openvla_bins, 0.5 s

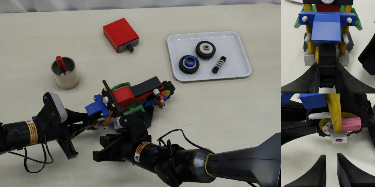R -86 119 681, -69 -10 72, 72 -13 68, 14. L -143 72 685, 73 -11 68, 48 79 -39, 21. Camera 737, 4 -47 -88

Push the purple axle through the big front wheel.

126 127 129 128 128 128 36 127 129 128 128 127 128 0
